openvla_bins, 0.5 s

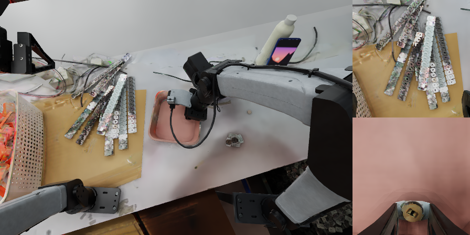R 46 -13 579, -28 36 89, 13 -90 41, 29. L -309 -112 320, 4 -7 100, 100 5 -3, 98. Camera 554, -2 -39 -92

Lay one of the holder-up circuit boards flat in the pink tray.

129 128 130 127 127 128 60 128 128 128 128 128 128 255
